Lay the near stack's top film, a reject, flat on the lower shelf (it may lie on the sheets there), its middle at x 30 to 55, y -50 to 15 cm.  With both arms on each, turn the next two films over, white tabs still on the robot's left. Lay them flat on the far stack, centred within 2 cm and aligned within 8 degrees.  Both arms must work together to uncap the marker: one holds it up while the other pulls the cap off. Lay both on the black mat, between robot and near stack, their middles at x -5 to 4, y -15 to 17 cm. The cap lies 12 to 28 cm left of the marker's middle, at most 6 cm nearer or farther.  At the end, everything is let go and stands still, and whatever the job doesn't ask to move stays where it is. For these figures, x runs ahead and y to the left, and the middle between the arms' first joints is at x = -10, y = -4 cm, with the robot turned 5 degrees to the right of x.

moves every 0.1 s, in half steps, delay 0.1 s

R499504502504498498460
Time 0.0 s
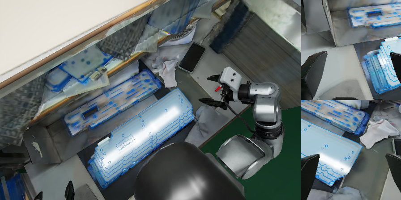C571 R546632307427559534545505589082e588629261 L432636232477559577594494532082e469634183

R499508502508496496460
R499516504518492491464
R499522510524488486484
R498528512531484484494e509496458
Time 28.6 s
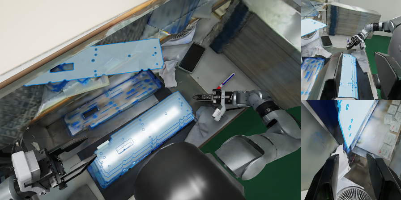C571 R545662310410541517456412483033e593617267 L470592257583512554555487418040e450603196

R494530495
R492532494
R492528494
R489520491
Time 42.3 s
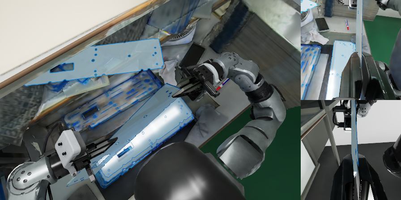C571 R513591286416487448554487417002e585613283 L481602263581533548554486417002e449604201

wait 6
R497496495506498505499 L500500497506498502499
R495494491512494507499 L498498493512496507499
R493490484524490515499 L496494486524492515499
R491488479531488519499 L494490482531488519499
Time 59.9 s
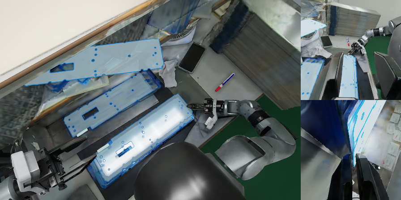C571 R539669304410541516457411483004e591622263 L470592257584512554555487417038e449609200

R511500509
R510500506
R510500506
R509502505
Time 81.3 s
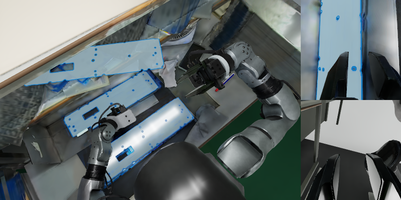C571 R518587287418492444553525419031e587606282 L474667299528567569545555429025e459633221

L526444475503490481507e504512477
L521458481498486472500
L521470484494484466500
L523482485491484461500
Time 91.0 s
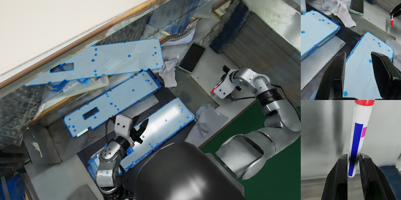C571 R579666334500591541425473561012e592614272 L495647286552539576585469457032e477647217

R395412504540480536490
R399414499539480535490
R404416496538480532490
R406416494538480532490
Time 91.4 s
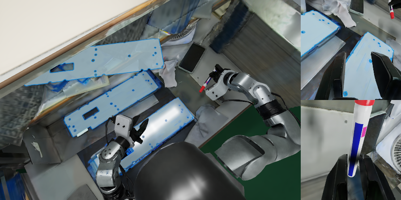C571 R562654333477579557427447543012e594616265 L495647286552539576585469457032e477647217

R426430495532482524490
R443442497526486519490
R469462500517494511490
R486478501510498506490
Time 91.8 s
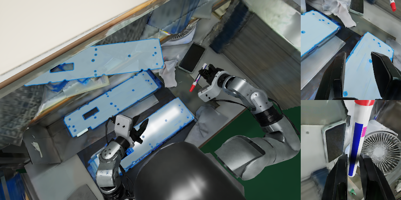C571 R549645331460565565432431527012e593619263 L495647286552539576585469457032e477647217

R497486503506500502490
R499488504
R500490506
R502490504
R500490503
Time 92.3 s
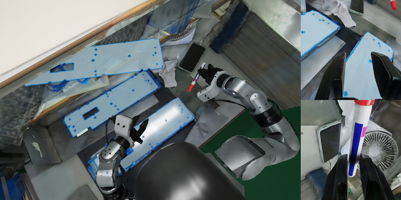C571 R548644331459563566433430525012e593620262 L495647286552539576585469457032e477647217

R499494502
hold
hold
hold
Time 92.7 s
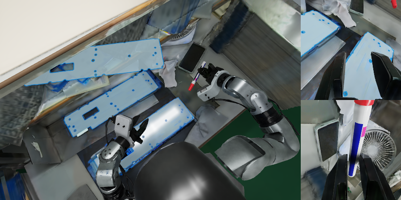C571 R548643332458562567433429524012e593620262 L495647286552539576585469457032e477647217

R498504499e498502499
R493514499e497508500
R481528497502502501490e493514499
R470540493503500500490e490520499
R458546488506498500490e486524501
R443546484507496501490e483528501
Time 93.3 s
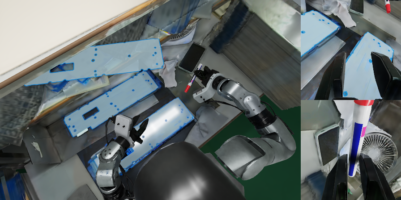C571 R545646331459561567434429524012e592622262 L495647286552539576585469457032e477647217

R430540475512492505490e480532502
R416530466515488507490e477532499
R407518459519486511490e476532501
R401500451523482516490e474532499
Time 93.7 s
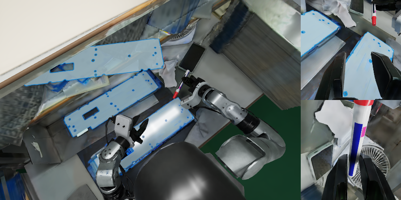C571 R534653328455556570435426517012e589627263 L495647286552539576585469457032e477647217

R401486443523482519490e474528499
R405472439523480522490e474526499
R412462440521482525490e477522499
R428460442519484524490e480520499
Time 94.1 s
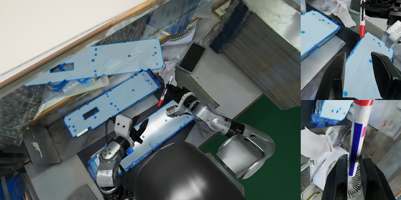C571 R518652320443541571443418501012e584632263 L495647286552539576585469457032e477647217

R445462451516486521490e486514498
R463474464511490515490e491508498
R477484478505492509490e494506498
R487490487502496504490
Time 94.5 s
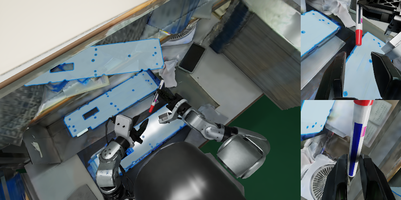C571 R508646313434527570453413489012e581635263 L495647286552539576585469457032e477647217

R491494489
R492496491
R492496491
R492496491
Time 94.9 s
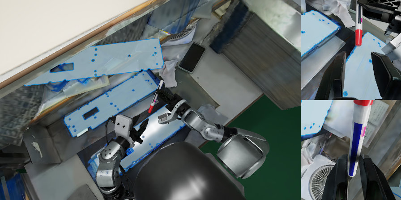C571 R508646313434525570454412488012e581635263 L495647286552539576585469457032e477647217

R494496492
R495498496
hold
hold
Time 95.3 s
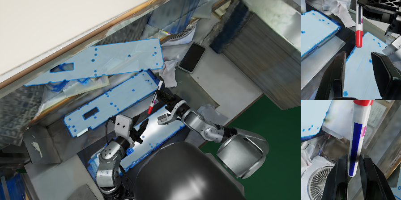C571 R507645312433525570454412488012e581635262 L495647286552539576585469457032e477647217

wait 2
L503502505
L508504512
L516508521
L520510530
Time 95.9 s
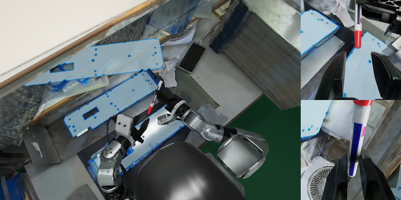C571 R507645312433525569454412487012e581635263 L496648287553539575584468457032e477647217

L523512532
L523514535
L520510530
L515508523
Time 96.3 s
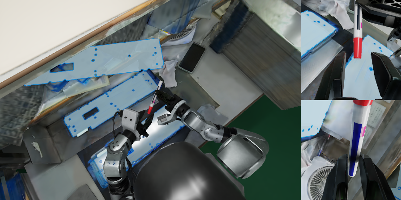C571 R507645312433525569455412487012e581635263 L501650292553539575584468457032e480648220

L507502514
L504500508
L502496504502500501468
L500496503502500501468
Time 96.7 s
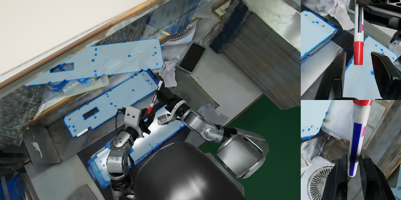C571 R507645312433525569455412487012e581635263 L502651294553539575585468457025e481648221

L500496503502500501483
L502494501502500501489
L502496501502500501489
L502496501502500501489
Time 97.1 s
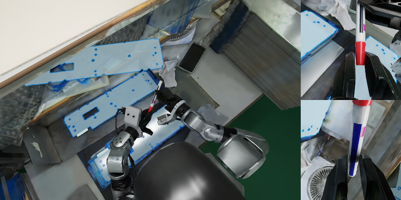C571 R507645312433525569455412487012e581635263 L501652294552540576585469458012e481648222

L501496498
L498498496
L496500489
L494506482
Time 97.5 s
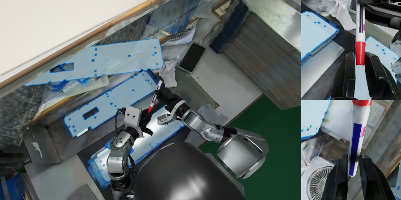C571 R506645312432524569455412487012e581635263 L501651294551540576586470458012e481648222

L492508475
R505502504 L492508472
R509500508 L493510471
R513500513500506500490 L493510474
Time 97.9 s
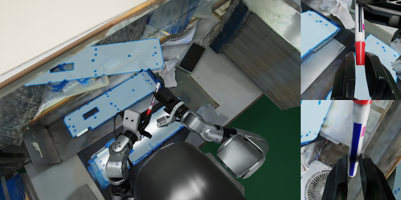C571 R505645310430525567455411487012e581636262 L500652291551539577586470458012e480648218

R506500508 L496506483
L496504486
R498504496 L496506486
R498502496 L494506485
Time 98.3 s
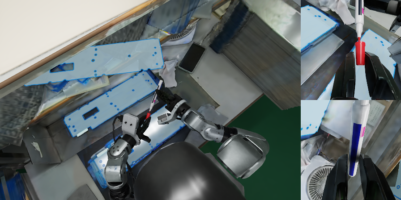C571 R507645312433524570455412487012e581635263 L499653288552539576585470457012e480649215

R498502496 L494508485
R497500497 L493508486
L495506491
L497504495
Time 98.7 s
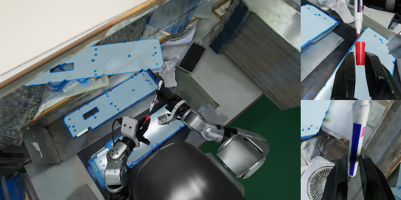C571 R507645312432525569454412487012e581635263 L499653286552538576585470457012e480649213

L497506495
L497506495
L498506496
L500504497
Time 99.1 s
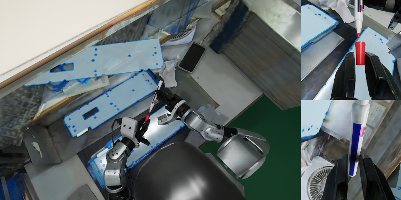C571 R507645312432525569455412487012e581635263 L499653286552539576585470457012e479649212

L498504499
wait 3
R505504491493500499490 L495504491500502503490
R510506482485498496490 L490504481499504507490
R515508476480496493490 L488500474499506510490
R516508474478496495490 L489496473501506511490
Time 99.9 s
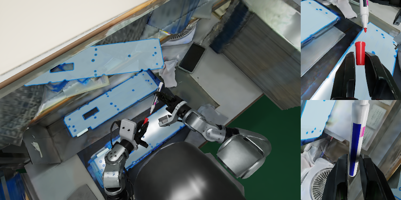C571 R508646310432529567453412491012e582634262 L497655284552541575585471457012e478648210

R518508476478496495490 L489500470499506510490
R516508477478496495490 L490498471501506511490
R515506479478496495490 L489498473501506511490
R514506478478498495490 L489498473501506511490
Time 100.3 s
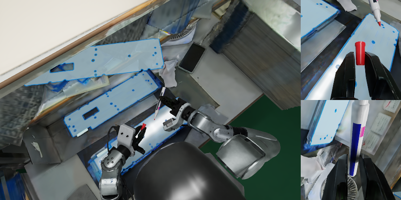C571 R510647305431540560450413501012e586630262 L495655278551546573586477454012e475647206

R516508477478498495490 L486498473500506513490
R516508477480498493490 L486498473500506513490
R512506486485498496490 L491496482501504508490
R510504485487498497490 L491498482502504507490
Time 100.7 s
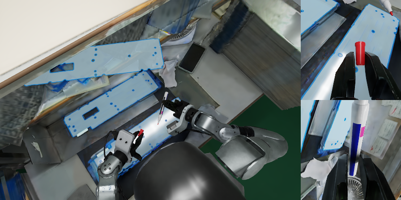C571 R513648301431549554448416510012e589626262 L493655273550550570586483451012e472645201

R514508480483498496490 L490498478502506510490
R516510477480496493490 L485500472500506513490
R516510477480496493490 L483498473501506514490
R512506486485498496490e506496487 L489498483502502510490
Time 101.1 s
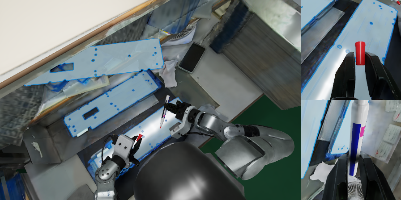C571 R515649298432556547445418517012e591624262 L491656269550553568584487448012e470643197

R510500482486498498490e498516465 L487498484502502510490
R509498476484496497490 L484500479501504511490
R513502472481494495490 L481502473500504516490e483472467
R512500471481492495490 L481500473500504516490e484470466
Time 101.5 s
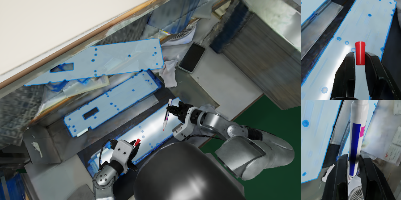C571 R517651296433562542443422525012e591625258 L490656265550556567584490446012e469641194

R508498478487494497490 L490496484501504508490
R506498477487494497490 L489496485502504507490
R509500474483494496490 L487500478502504510490
R513502469480494496490 L482502472501504514490
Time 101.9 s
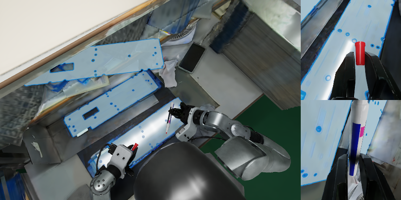C571 R519651292434568533440427532012e590628253 L487657260548560564582495444012e467636188

R514502468480494496490 L479498475501504517490
R508500475486496498490 L483496486503504513490
R506498477486494498490 L484498484501504511490
R509500474483494496490 L482500477500504513490e496468473
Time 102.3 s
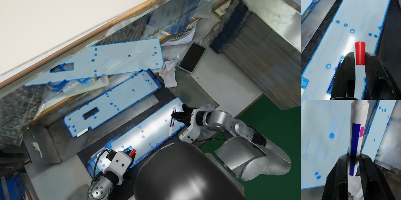C571 R521652288436573524437432538012e590627251 L486657256546563563581500441012e468632183

R513502469478494495490 L479502472500504516490e499462467
R513504469477496496490 L481498473503506515490
R509502476484496497490 L486496486504504511490
R509502476484496497490e498502490 L482498485503504513490
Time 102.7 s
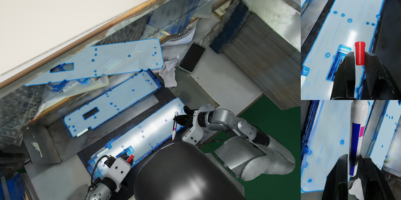C571 R523653284437577514434438543012e591626252 L483658251544566561579504439012e468627178

R512504473481496497490e499502489 L480500480501504514490
R516506472478496495490 L479504472499504517490
R519510471477496494490 L476502472499506517490
R514510483481500495490 L481500482500504513490e502472486
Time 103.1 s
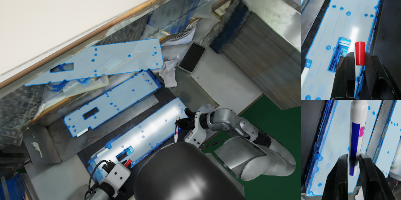C571 R525653280438578505432443546012e591625251 L481658247541569560577509437012e470624174

R514512480481500495490 L483502483501504511490e503472484
R516514477480500493490 L484508479500502513490
R519514471475498492490 L483508473500504513490
R519514471477498494490 L482508475501504514490
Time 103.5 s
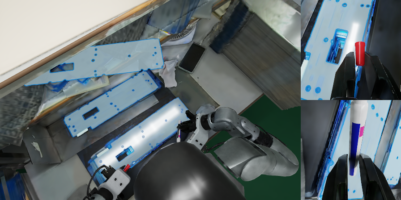C571 R527654277440580496429450550012e592624251 L480659243539571558574512434012e472620171

R515518473483500496490 L487512478501502511490
R509524474490500497490e506486484 L493514481501500508490
R505526473493500496490e503490481 L497518482
R506530474495500496490 L499518483
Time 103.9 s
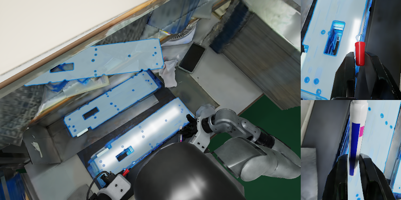C571 R528657272442580488428455553012e593622249 L479660239537573558573516433012e475618168

R506528474494502498490 L500520482
R508530472494502498490 L501520480
R508524478494500498490 L500516484e505486494
R505526481495500496508 L501518483e505488494
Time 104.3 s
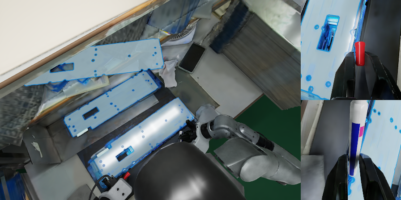C571 R528661268442580487428456554012e593622246 L480663237536573558573517433012e478617167

R504528480e489510475 L505524478
R504532477e488512471 L506528477
R504534477 L508528475
R507532480 L508524478
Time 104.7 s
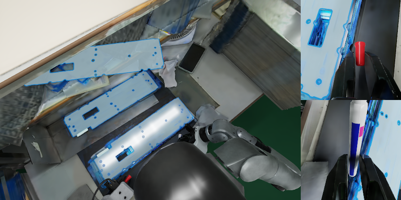C571 R528665265442580487428456554012e591624242 L481667234536573558573517434012e480616166

R501530483 L505528481
R500530484 L504532483
R496528486 L504532483
R495528488 L503532487
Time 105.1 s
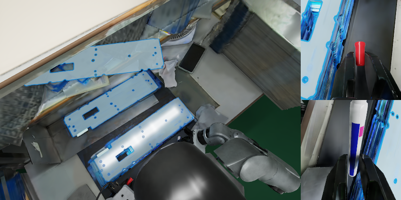C571 R528669264443581487427457553012e590625241 L482671231536573558573518434012e482617165

R490530487 L502532491
R490534487e481520489 L502530494
R491534489 L502528494
R498532490495500496500 L501522493
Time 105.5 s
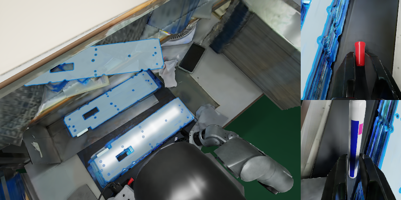C571 R524673263441580487428456553012e587628240 L482676231536573559572518433012e482619166

R502530491495502493500 L501516493
R506522490494502495500 L501510493
R506514490495502496500 L501506496
R508510491495500496514 L501504496497500500515
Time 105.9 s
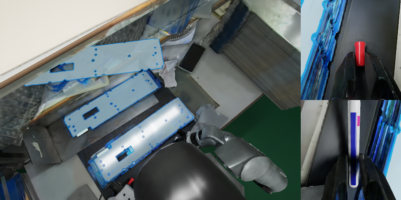C571 R523676263442580487428456553012e586630240 L482678231536573558572518433012e482621166

R506508490495500496510 L500504494497500500515
R506506490494500498500 L501504493497500500511
R503504490 L502506491
R504504493 L502506491
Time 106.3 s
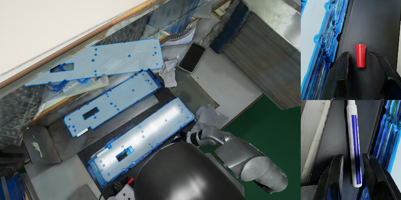C571 R524677263443581488427457553022e586630240 L482677231536572559572519434025e482621166

R504504493 L502506491
R502504494 L501506493
R508496496 L498498490
R514488499 L495490488
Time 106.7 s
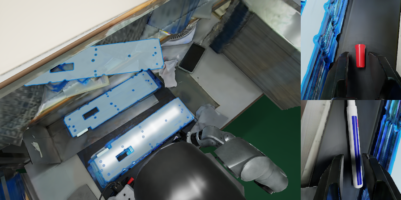C571 R524677263442581487428457554022e586630240 L482677231536572559572519433025e482620166

R520474504 L486474486
R521460512 L478460489
R516440531 L463436498507502501500
R514428548 L448422503509502502500
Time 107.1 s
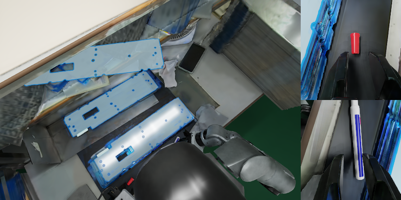C571 R529673263445582485426461554022e589626241 L480675226536575555573514433025e482616165

R511414564 L432410506509500502500
R509408573 L427404506509500502500
R507420563 L435416506509500502500
R504434551 L445432506507500504500
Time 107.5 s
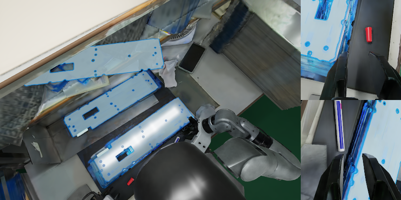C571 R532660273445582485426460554022e593623249 L469661225537575555572514432025e479610164

R503460531e511474530 L468458507507500504500
R499478517e509480518 L482476509506500502500
R498492509 L492486506
R495494509505502504500 L494490508
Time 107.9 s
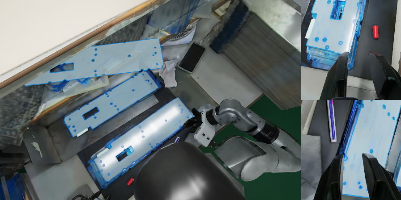C571 R533654277445582484426460554022e594619254 L465656224536575556572515433025e478608165

R497494510 L494490508
R498494509 L495492509
R499496507 L496492507
R499498504 L498494506
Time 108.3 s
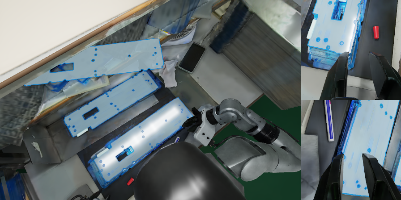C571 R532654278443581486427459555022e594619254 L464655225536574556572516433025e478608165

L497496503
hold
hold
hold
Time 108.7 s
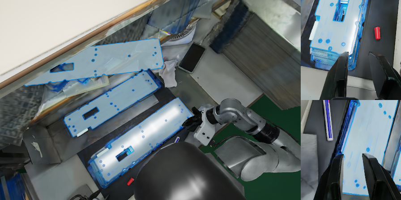C571 R532653278443581486427458554022e594619254 L464654225536574557572517433025e478608165

hold
hold
hold
hold
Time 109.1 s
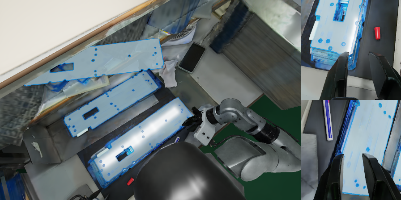C571 R532653278443581486427458554022e594619254 L464654225536574557572517433025e478608165

hold
hold
hold
hold
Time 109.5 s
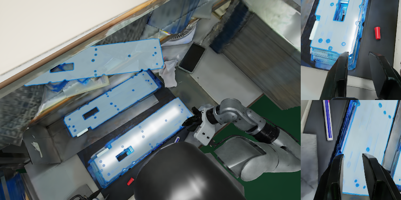C571 R532653278443581486427458554022e594619254 L464654225536574557572517433025e478608165

hold
hold
hold
hold
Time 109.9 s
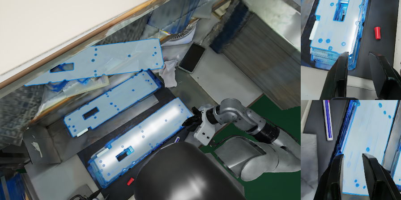C571 R532653278443581486427458554022e594619254 L464654225536574557572517433025e478608165

done
